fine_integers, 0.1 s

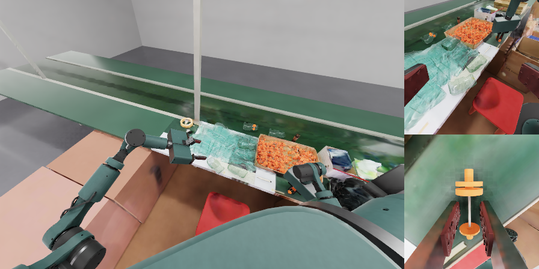R 248 -623 18, 2 -18 -98, -99 -11 0, 19. L 506 -167 273, -11 -88 -47, -99 12 1, 86. Base. Head -21 47. Camera 158 -23 769, 63 -27 -73, -36 -93 3
24752,-62302,1810,22412,-20116,1990,1867,50551,-16747,27275,14518,-16273,8656,8600,0,0,0,-3646,8208

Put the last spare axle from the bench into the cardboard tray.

24718,-62313,1676,22409,-20131,2061,1404,50541,-16753,27263,14532,-16271,8648,8600,-26,15,-2,-3627,8181
